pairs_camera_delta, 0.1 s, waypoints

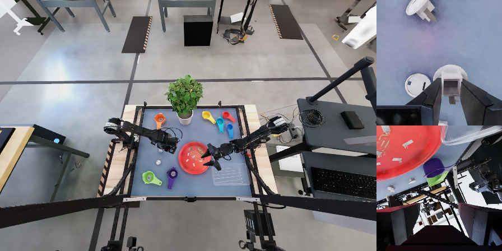R 102 234 873, -87 45 20, 16 64 -75, 53. L -173 172 995, 1 44 90, 90 38 -20, 16. Camera 1035, 0 -43 -90

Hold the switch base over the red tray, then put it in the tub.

R: position x=+0 y=+0 z=+0 rotation rx=+0.0 ry=+0.1 rz=-0.2 grip=-1 | L: position x=+16 y=+3 z=-14 rotation rx=+0.1 ry=-0.3 rz=+0.8 grip=-16
